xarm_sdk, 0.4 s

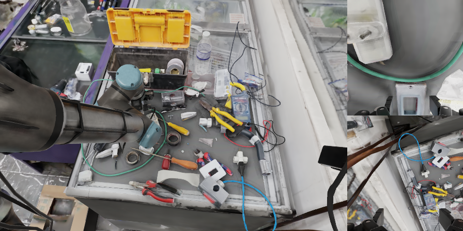R 378 -223 427, 48 1 -88, -1 100 1, 88. L 619 367 13, 35 24 -91, -56 83 0, 60. Camera 145 -6 768, 51 22 -83, 40 -92 0
right.set_servo_cartesian([378.3, -222.9, 427.2, 179.7, 28.7, -179.5])
right.set_gripper_position(850)
left.set_servo_cartesian([619.0, 366.5, 13.2, 179.9, 24.9, -146.0])
left.set_gripper_position(583)

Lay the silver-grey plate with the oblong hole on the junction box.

left.set_servo_cartesian([623.1, 368.7, 4.9, 179.9, 24.8, -146.0])
left.set_gripper_position(192)
